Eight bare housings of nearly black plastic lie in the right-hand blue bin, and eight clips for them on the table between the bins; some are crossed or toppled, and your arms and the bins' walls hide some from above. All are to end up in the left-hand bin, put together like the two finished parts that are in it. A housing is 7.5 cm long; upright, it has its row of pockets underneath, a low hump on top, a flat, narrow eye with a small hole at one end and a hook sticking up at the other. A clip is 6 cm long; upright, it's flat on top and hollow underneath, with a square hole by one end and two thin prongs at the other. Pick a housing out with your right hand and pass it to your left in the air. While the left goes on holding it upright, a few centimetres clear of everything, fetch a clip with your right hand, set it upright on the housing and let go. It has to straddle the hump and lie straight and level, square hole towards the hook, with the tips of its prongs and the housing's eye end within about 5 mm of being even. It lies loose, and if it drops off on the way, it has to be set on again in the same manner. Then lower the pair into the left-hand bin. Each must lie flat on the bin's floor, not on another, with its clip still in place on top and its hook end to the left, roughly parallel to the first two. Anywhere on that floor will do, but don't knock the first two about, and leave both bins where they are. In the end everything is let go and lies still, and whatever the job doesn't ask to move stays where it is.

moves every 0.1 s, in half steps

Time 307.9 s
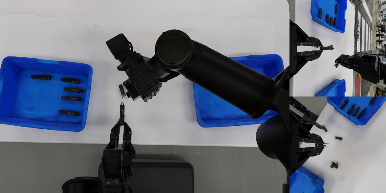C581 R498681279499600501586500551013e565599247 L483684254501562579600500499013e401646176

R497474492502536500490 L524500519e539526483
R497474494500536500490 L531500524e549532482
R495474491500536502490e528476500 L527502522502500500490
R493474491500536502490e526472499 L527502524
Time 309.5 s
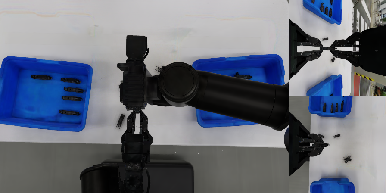C581 R496676274500600502600500500013e575596246 L495684263501561579600500499013e420656173

R501506496 Le516504472
Re502490502
Re502490502
R502498502
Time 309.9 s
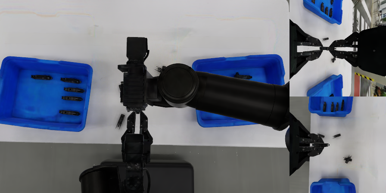C581 R496678273500600502600500500013e575596246 L495684263501561579600500499013e422656170

hold
hold
hold
hold
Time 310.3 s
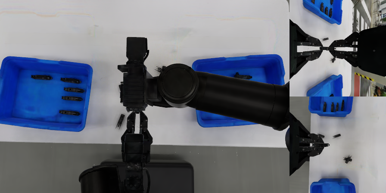C581 R496677273500600502600500500013e575596246 L495684263501561579600500499013e422656170

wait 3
R498504498498502500490
R497508496496502497490
R497510494
R499510494
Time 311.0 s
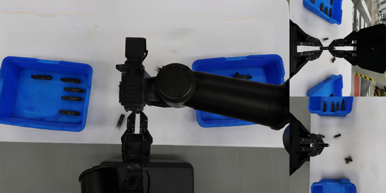C581 R495678273501600501600499499013e574596246 L495684263501561579600500499013e422656170

R501508496
R500508498
R500508498
R500508498
